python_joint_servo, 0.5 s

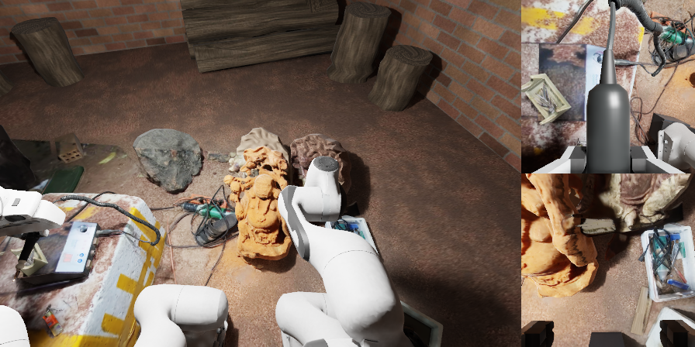R joints 0 -39 1 -158 0 121 45, 338 -193 473, 3 -2 -100, 1 -100 2, 77. L joints 0 -49 46 -119 33 82 71, 122 581 659, 0 0 -100, 23 -97 0, 28. Camera -123 -29 1259, 63 3 -78, 5 -100 0
right.servo_j([-0.007, -0.674, 0.018, -2.754, -0.008, 2.115, 0.790])
right.gripper.move(0.077)
left.servo_j([0.001, -0.862, 0.806, -2.076, 0.585, 1.423, 1.246])
left.gripper.move(0.028)

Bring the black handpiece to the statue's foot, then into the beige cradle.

left.servo_j([-0.005, -0.745, 0.960, -2.046, 0.585, 1.605, 1.070])
left.gripper.move(0.000)
